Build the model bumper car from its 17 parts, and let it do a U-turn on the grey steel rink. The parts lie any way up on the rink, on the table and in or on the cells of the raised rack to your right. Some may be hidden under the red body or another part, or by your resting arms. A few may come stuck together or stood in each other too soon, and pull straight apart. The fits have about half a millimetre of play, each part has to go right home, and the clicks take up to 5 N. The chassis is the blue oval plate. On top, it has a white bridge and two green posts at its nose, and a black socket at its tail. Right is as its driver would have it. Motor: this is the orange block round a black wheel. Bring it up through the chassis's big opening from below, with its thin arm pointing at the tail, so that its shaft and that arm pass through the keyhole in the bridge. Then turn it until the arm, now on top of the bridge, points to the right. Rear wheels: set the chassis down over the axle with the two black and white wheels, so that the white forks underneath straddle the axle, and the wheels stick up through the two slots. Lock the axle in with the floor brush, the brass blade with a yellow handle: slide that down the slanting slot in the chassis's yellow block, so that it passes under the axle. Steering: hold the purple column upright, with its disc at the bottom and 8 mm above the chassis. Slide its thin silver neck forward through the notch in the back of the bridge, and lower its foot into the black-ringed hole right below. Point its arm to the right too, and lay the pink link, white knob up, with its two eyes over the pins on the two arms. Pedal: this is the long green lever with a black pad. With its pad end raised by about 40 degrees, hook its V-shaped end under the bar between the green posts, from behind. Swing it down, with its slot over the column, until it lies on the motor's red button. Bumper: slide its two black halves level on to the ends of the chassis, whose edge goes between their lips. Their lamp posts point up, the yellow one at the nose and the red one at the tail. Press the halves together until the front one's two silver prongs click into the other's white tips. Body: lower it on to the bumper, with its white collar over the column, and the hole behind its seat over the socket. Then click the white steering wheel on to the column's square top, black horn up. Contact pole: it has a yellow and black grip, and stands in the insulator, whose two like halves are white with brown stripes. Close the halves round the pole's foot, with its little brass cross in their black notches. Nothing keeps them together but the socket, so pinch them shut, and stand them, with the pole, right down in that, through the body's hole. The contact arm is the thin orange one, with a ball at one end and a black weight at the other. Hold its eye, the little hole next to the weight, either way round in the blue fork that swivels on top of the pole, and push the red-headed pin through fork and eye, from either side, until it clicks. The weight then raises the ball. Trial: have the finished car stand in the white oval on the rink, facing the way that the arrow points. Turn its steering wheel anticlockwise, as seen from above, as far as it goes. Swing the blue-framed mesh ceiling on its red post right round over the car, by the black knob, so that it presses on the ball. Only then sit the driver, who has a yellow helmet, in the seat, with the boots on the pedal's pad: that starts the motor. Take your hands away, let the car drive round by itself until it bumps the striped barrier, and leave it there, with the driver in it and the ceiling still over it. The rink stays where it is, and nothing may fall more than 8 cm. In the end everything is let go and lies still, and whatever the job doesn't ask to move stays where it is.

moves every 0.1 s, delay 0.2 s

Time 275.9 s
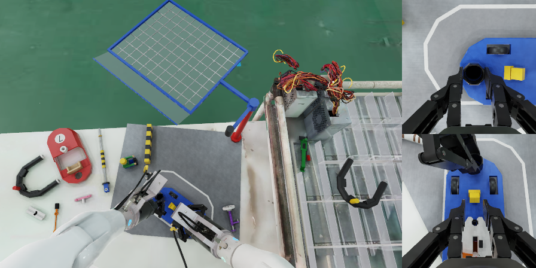C570 R491718260448577537557499582024e590614198 L475725272521594528582499442029e429589212

L498500501
L498500500
hold
hold
hold
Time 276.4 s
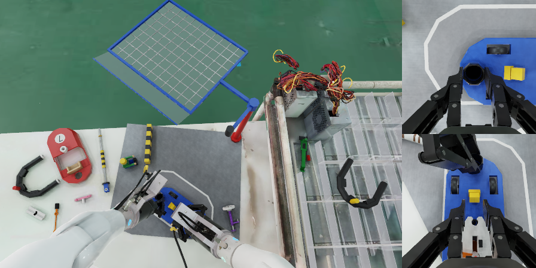C570 R491718260448577537557499582024e590614198 L475725272521594528581499442029e429589212

L498500500
L498500500500500501514
L499500501500500500510
L501500500500500500508
hold
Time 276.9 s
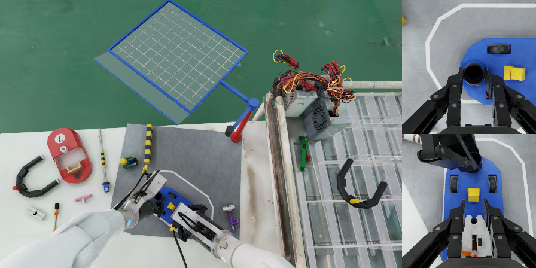C570 R491718260448577537557499582024e590614198 L474725273521594528581499442037e429589212

hold
hold
hold
R507487499495504501500 L499494498
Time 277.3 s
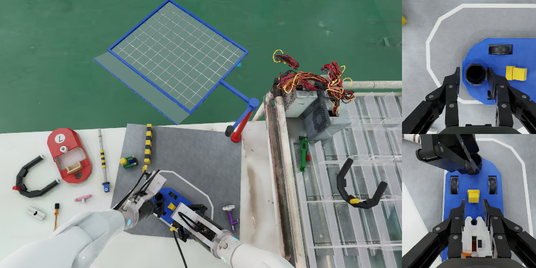C570 R491718260448577537557499582024e591613198 L474725272521594528582499443037e429588212

R515474498489508503500 L498488496
R514478501492506502500 L496490499
R521488498492506501500 L495487498
R529491491490507501500 L494482494
R533488496490509502500 L494480496
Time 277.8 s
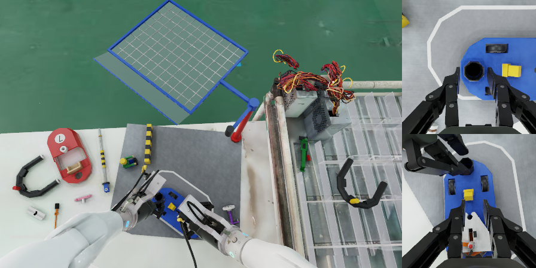C570 R496710260448579532564511576024e595606199 L474721271521594528582499442037e427584212

R532492496492508502500 L495490498e490495496
R534495496493509502500 L497498499e492503497
R535497495493508501500 L498501498
R535499495494508501506 L498501498
